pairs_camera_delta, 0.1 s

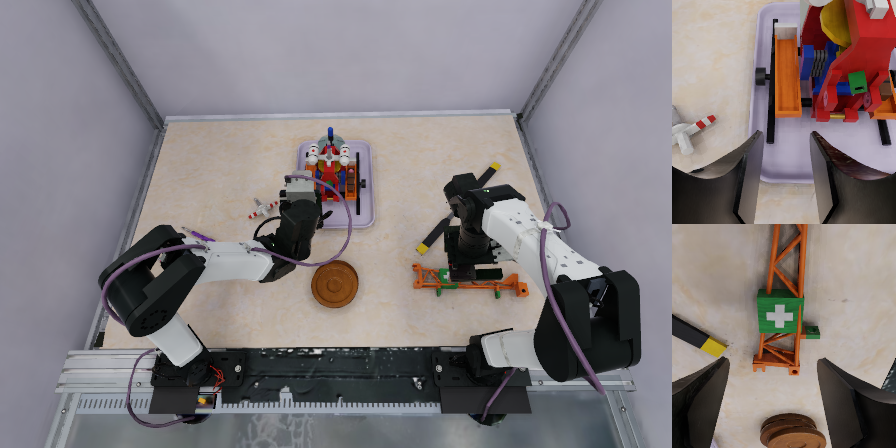R 265 91 826, 23 48 85, -3 87 -49, 74. L -74 -53 896, 3 -70 71, 100 -1 -4, 38. Camera 855, -2 -49 -87

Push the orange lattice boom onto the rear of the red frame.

R: position x=+6 y=+12 z=+10 rotation rx=-0.4 ry=+1.3 rz=-0.3 grip=+1 | L: grip=-1
